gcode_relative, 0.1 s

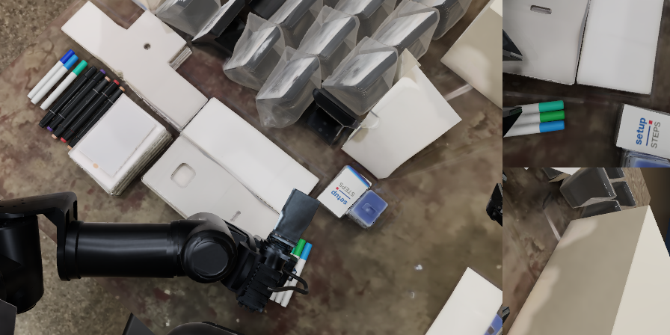R 457 -334 200, 78 20 -59, 25 -97 0, 107. L 223 9 67, 18 -2 -98, -17 -99 -1, 46. Camera 189 33 1093, 16 6 -99, 34 -94 0

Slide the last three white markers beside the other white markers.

T2 G91 G1 X-1.2 Y-5.7 Z-1.7 A0.1 B0.4 C0.8 S47.2
